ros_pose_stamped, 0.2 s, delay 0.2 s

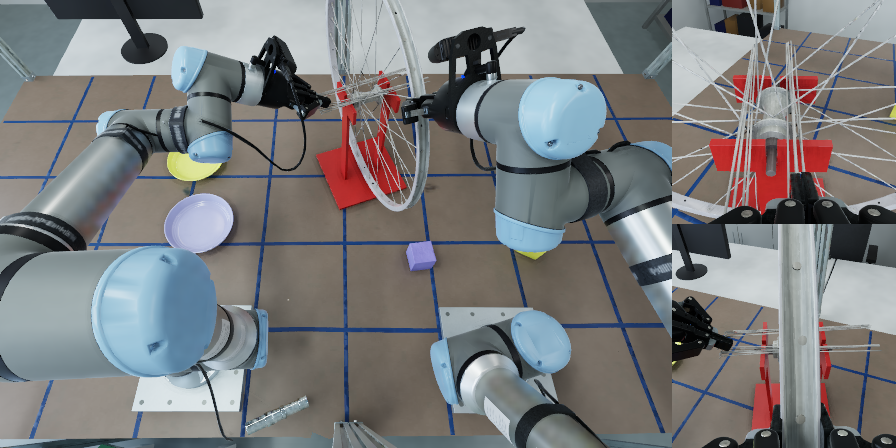R 358 -116 491, 72 26 -64, 35 -94 0, 24. L 497 55 359, 30 -78 -55, -93 -36 0, 4. Camera -114 24 942, 46 0 -89, 0 -100 0
right_pose: {position: {x: 0.3579, y: -0.1156, z: 0.4912}, orientation: {x: -0.892, y: -0.160, z: -0.416, w: 0.073}}
right_gripper: {position: 0.0243}
left_pose: {position: {x: 0.4971, y: 0.0546, z: 0.3593}, orientation: {x: 0.724, y: -0.500, z: 0.392, w: 0.268}}
left_gripper: {position: 0.0038}

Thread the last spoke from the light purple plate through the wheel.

right_pose: {position: {x: 0.3577, y: -0.1155, z: 0.4910}, orientation: {x: -0.892, y: -0.161, z: -0.416, w: 0.074}}
right_gripper: {position: 0.0002}
left_pose: {position: {x: 0.5007, y: 0.0526, z: 0.3556}, orientation: {x: 0.728, y: -0.498, z: 0.389, w: 0.266}}
left_gripper: {position: 0.0001}
